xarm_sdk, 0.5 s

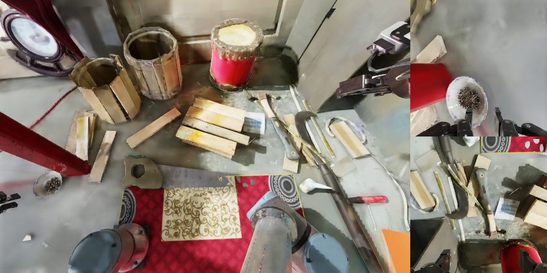R 376 -362 424, 48 -2 -88, -1 100 -3, 88. L 141 712 104, 45 -26 -86, -74 44 -51, 30. Camera 76 7 764, 45 2 -89, 1 -100 -1
right.set_servo_cartesian([375.9, -362.1, 424.0, -178.4, 28.4, -178.6])
right.set_gripper_position(850)
left.set_servo_cartesian([140.7, 711.9, 104.3, -149.0, 0.3, -120.6])
left.set_gripper_position(295)

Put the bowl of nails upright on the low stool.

left.set_servo_cartesian([140.4, 718.6, 92.4, -148.6, 0.0, -120.2])
left.set_gripper_position(292)
